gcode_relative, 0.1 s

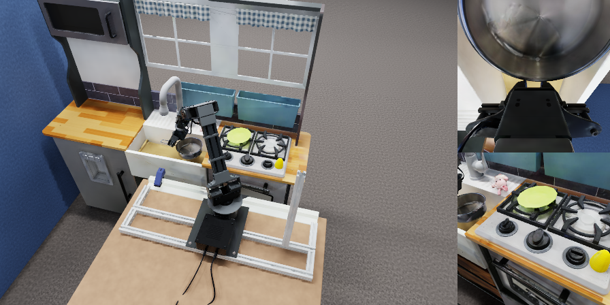R 280 304 -11, -1 43 -90, -100 -4 0, 21. Camera -605 -182 895, 69 19 -70, 27 -96 0

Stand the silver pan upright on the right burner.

G91 G1 X0.5 Y-0.9 Z-0.3 A0.0 B0.0 C0.0 S0.0
